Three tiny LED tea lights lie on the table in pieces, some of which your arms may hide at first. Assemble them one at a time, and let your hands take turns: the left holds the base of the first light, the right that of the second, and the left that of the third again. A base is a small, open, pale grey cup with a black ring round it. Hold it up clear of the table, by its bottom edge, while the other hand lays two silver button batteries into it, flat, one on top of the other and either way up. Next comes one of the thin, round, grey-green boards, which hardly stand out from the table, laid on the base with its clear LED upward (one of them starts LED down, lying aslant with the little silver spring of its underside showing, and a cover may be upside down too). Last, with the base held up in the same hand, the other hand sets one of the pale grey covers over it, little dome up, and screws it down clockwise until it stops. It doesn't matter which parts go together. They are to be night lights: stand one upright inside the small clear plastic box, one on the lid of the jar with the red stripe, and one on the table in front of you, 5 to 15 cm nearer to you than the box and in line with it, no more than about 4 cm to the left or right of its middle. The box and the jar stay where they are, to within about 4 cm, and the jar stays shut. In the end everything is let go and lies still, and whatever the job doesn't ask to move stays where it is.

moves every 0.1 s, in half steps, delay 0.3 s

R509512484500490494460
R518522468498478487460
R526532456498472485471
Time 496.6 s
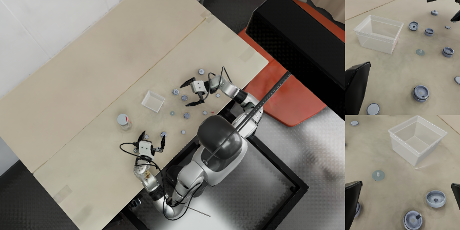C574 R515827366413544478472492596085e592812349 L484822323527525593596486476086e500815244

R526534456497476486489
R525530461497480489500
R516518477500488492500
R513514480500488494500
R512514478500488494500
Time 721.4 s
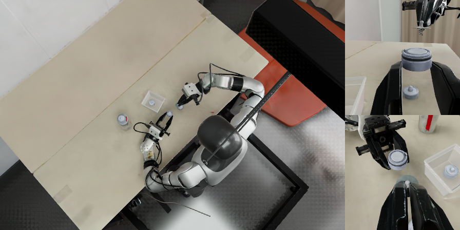C574 R508816352426550456450501586003e587792363 L501824346556480581582498443025e484813270

R484506485503494497498
R485508489
R487510494
R487512494
R487510494
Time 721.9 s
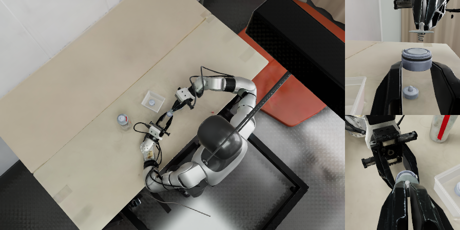C574 R503816346430551450444502583003e580794364 L501824346556480581582498443025e484813270

R487510491
R491508495
R494506497
hold
hold
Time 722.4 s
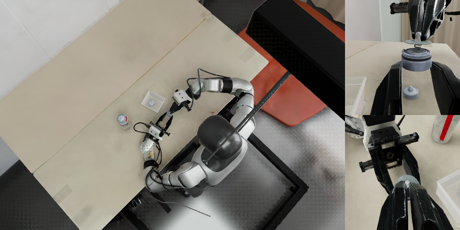C574 R500818345430551450443503582003e577796364 L501824346556480581582498443025e484813270

hold
hold
hold
hold
hold
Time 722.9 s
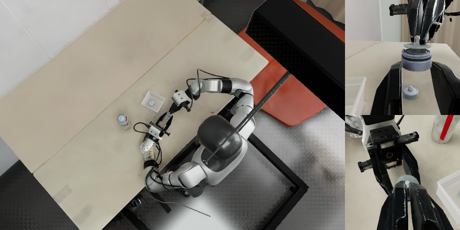C574 R500819344430552451444502582003e577796364 L501824346556480581582498443025e484813270

R500498500500500500514
R500498500500500500514
R501498499500500500510
hold
hold
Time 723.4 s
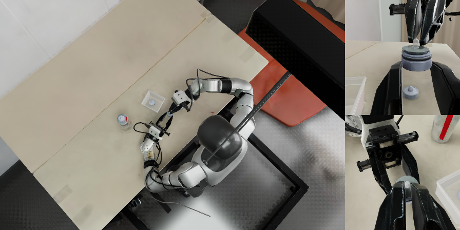C574 R500819345430552451443502582010e577796364 L501824346556480581582499443025e484813270

hold
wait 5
R507494504
R515488511
R530504527504494496500
R539526541507490490500
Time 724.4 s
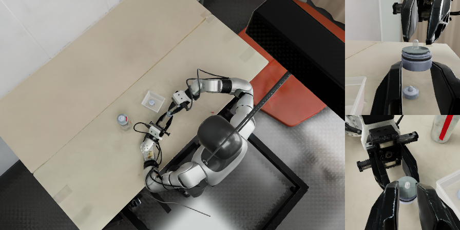C574 R500818345430553452444501583016e577796364 L501824346556480581582499443025e484813270

R539536549511490488500
R536550549512490487506
R535554548512490487506
R533554547511490488500
R524538533507494490500
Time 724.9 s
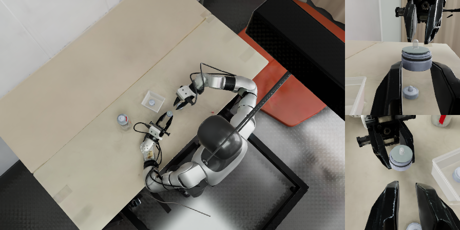C574 R506821352435558451440501580017e581793364 L501824346556480581582499443025e484813270

R520534526505494491500
R517532520505494491500
R514532523507494493500
R512526519505496494500
R511520515504496496500
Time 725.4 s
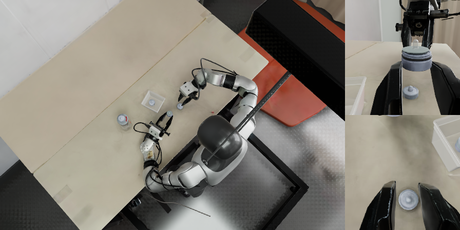C574 R512830360443566451436501577021e581794364 L501824346556480581582499443025e484813270

R508516512504496496500
R508516510503496497500
R508516510503496497500
R508516510503498497500
R508516510503498494500
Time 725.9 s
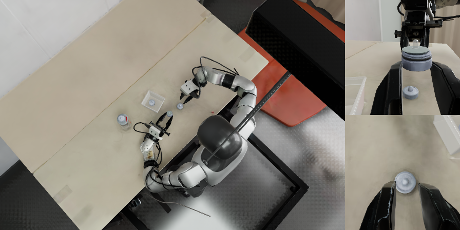C574 R514834363446569452434501575021e580795364 L501824346556480581582499443025e484813270

R506510505
R504506501
hold
hold
R491516489
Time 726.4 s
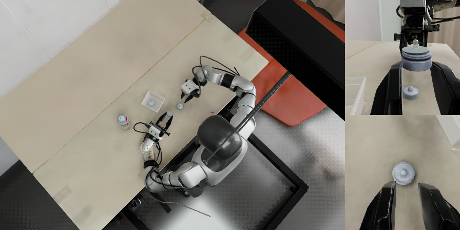C574 R516837365448571452433501574021e579796364 L501824346556480581582499443025e484813270

R481528477
R478532477
R485534481
R491530486
R495528493
R497520497
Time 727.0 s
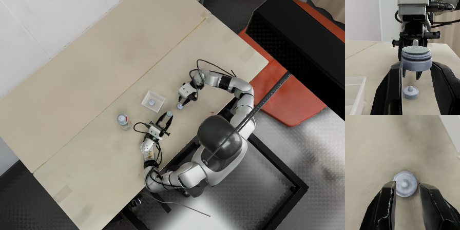C574 R512840362449571452432501573021e577798364 L501824346556480581582499443025e484813270

R500516497
R501510499
R501508499
R501506499
R501506499
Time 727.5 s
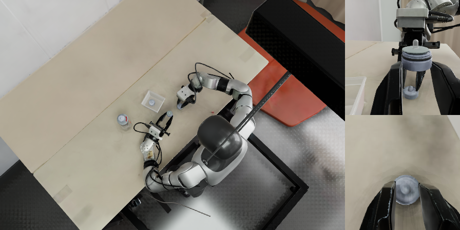C574 R511844361449571452432501574021e576800363 L501824346556480581582499443025e484813270

R501506496500498500479
R501506496499500499479
R501504499499500499491
R503504497499500499494
R503504500499500499494
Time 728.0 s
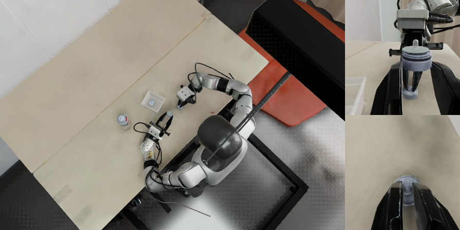C574 R511845361449571452432501573008e575800363 L501824346556480581582499443025e484813270

R501504499499500499494
R501492499
R501478499
R489454482
R474432466
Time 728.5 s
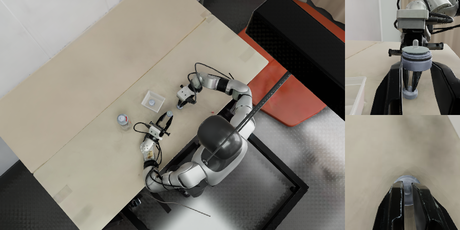C574 R511845361449571452432501573008e575800363 L501824346556480581582499443025e484813270

R461418454
R460418452
R473444470
R488470486
R494486497
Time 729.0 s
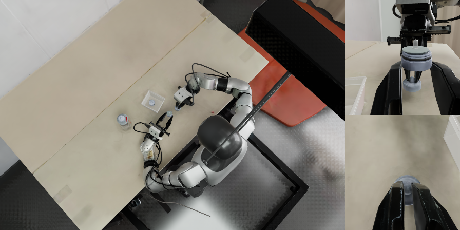C574 R507835355450572452432502573008e575797364 L501824346556480581582499443025e484813270

R493486499
R494486500
R494486500
R494488500
R496492502
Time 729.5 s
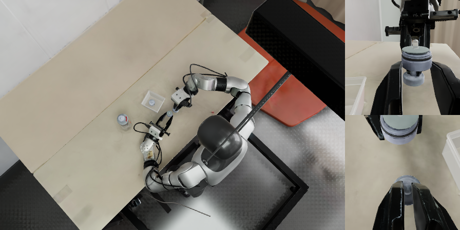C574 R506831352450572452433503574008e573795365 L501824346556480581582499443025e484813270

R499496501
hold
hold
hold
hold
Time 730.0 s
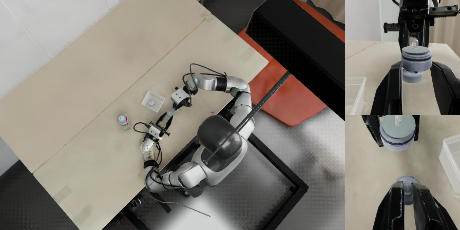C574 R505830352449571452432502573008e573794365 L501824346556480581582499443025e484813271

R507486507500486500494 L500502500500512500490
R512472514500472500494 L500502500500524500490
R508456515503462500494 L493504502500530500490
R502452510501460499494 L489506501500532500490
R499470504501474499494 L487506499499518499490
R496476499500478497494 L490504499497506497490
R493474496501478496494 L493502499
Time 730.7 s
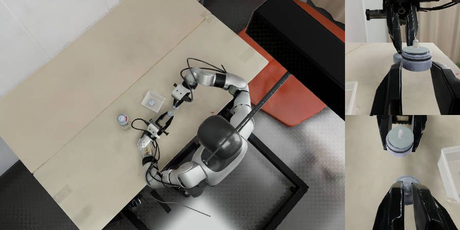C574 R505823354457570443421500561008e570791366 L502825346568480571572500431025e484814275

R487470494500478497494e463466502 L494500500
R493482496500484497494e476468500 L494500500
R495494490498486496494 L496498502
R494500486498488496494
R491500483499488499494
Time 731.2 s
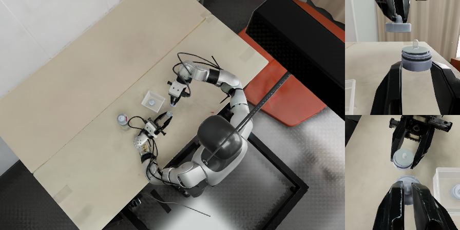C574 R503815353468571437411499545008e562787367 L501825346571480567568499427025e484814279

R492498488499490499494
R492498488500488500494e481482497
R491496489501488499494e480478495
R494500489500490497494
R497504494
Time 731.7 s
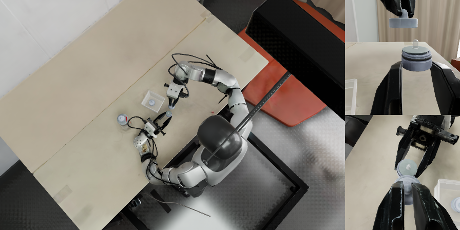C574 R501814350475571434407501536008e558784366 L500825346571480568569498427025e484814279

hold
hold
hold
R495504490
R494506486
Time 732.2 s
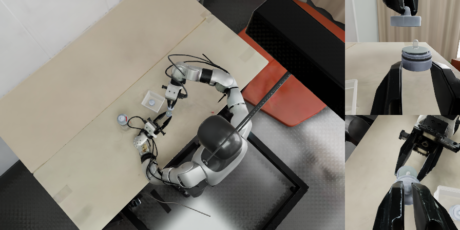C574 R501814349478571433405501531008e555782365 L500825346571480568569498427025e484814279

R492506482
R494506483
R494506483
R494506483e497486500
R494508483e497484500
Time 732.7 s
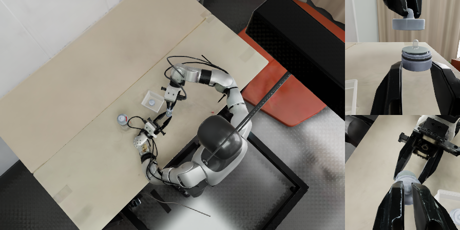C574 R500814347479571433405501531008e555782365 L500825346571480567569498427025e484814279

R498506487
R500506494
hold
hold
hold
